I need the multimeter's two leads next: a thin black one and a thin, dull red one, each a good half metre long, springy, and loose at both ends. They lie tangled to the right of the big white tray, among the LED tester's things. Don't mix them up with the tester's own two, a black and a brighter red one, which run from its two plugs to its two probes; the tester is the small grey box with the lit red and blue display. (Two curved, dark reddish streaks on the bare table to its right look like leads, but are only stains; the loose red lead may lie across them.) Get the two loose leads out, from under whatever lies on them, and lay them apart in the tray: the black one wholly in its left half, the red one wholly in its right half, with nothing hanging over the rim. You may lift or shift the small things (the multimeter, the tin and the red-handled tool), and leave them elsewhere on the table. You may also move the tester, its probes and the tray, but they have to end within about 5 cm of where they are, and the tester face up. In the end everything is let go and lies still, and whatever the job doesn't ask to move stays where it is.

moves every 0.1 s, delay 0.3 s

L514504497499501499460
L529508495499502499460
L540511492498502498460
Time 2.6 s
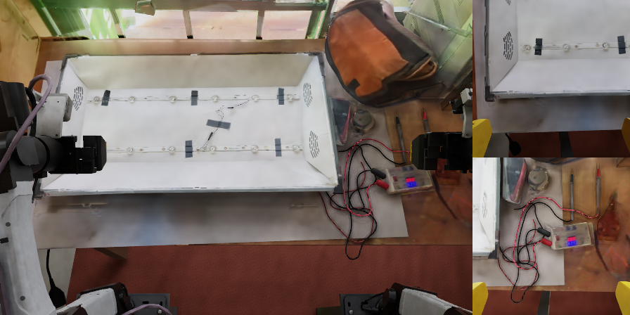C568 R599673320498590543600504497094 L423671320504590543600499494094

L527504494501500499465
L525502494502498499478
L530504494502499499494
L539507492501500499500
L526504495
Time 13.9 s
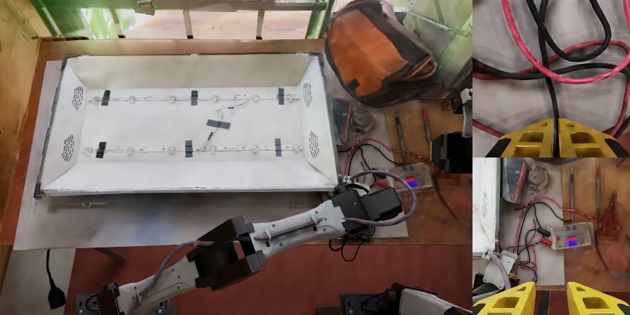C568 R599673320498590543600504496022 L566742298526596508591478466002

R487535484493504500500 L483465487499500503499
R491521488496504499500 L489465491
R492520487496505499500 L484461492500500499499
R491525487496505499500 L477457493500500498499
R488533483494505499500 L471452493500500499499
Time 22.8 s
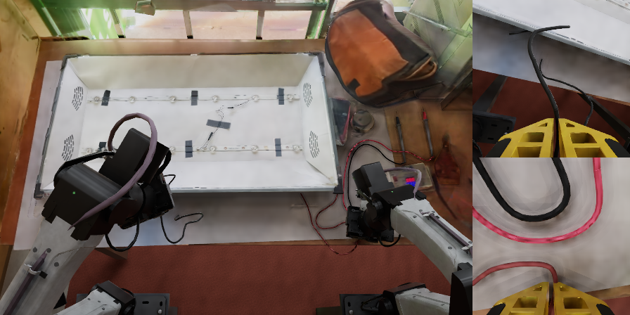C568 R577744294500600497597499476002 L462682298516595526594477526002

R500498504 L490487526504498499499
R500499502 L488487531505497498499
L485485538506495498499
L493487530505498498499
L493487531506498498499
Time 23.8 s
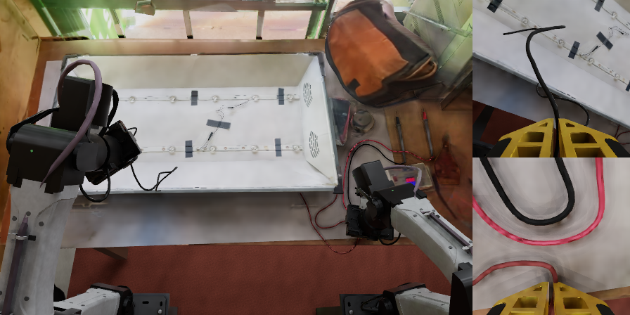C568 R576744295500600498597500477002 L448671318510591540586472542002

L485484541507494498499
L489489533505496498499
L491491529505497499499
L493490526506497499499
L493489526506497499499
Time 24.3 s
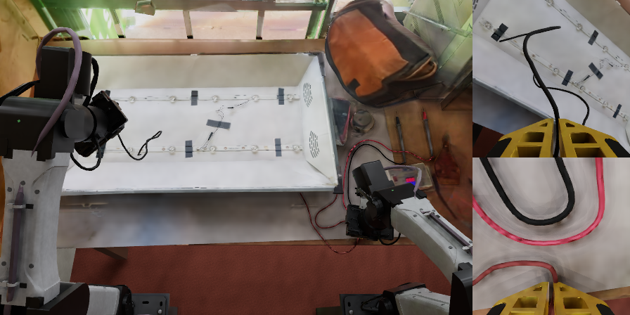C568 R576744295500600498597500477002 L441667332506589546581469549002

L494491524505497499499
L495493521504497499499
L495494519504498499499
L495494517504498499499
L496494517504498499499
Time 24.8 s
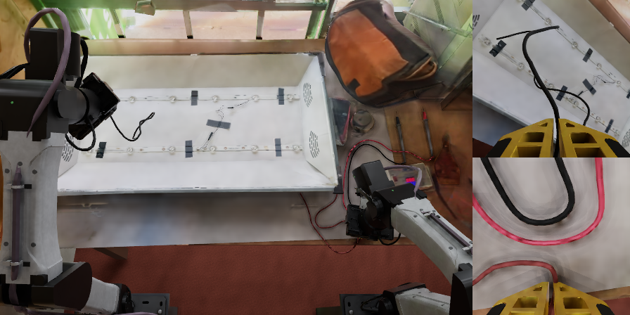C568 R576743295500600498597500477002 L438665339504587550579467552002

L496494518504498499499
L496494518504498499499
L497495515503498499499
L499496512503499499499
L500497510
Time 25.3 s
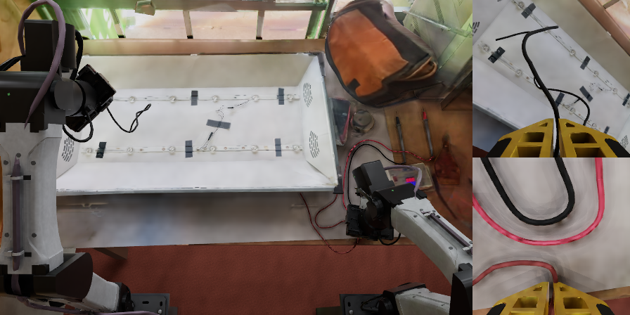C568 R576743295500600498597500477002 L436664342503586551577466554002

L500497509
L500497509
L500497509
L500498508
L500499505
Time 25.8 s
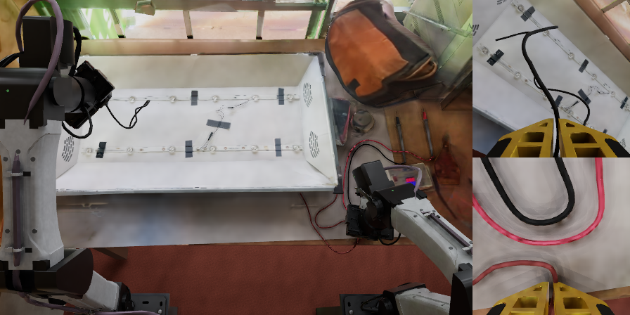C568 R576743295500600498597500477002 L435663343502585552576465554002

L501499503
hold
hold
hold
hold
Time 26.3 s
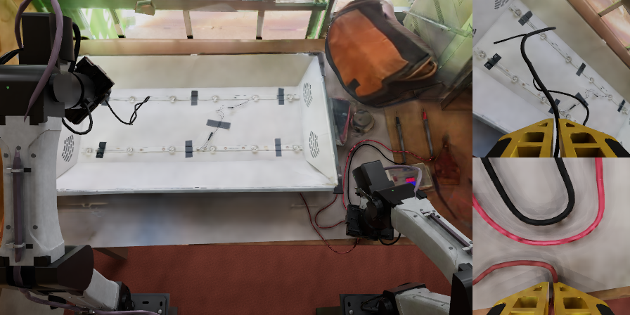C568 R576743295500600498597500477002 L435663345502585553576464554002

hold
R497495498 L500513508497500500499
R495490496500498500499 L500525516494500500499
R492487496500497500499 L500536522490500500499
R493490497 L500532516491500500499
R488492493500497500499 L500531514492500500499
R484491488500496500499 L500530512493500500499
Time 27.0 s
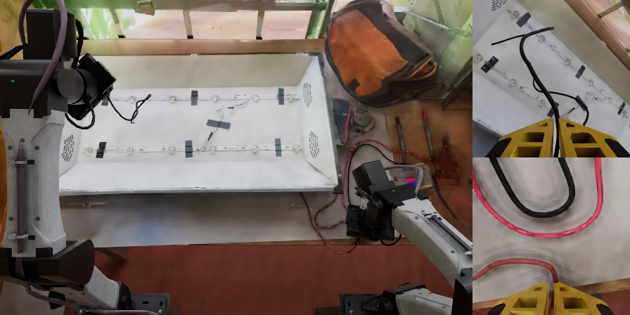C568 R576741294500600498597500478002 L435666349502586551576465555002

R480490486500495500499 L500539513490500500499
R484492491501497500499 L500536509490500500499
R481492489500497500499 L502540504488500500499
R477490485500496499499 L502542500486500500499
R476489485500496500499 L503543499485501500499
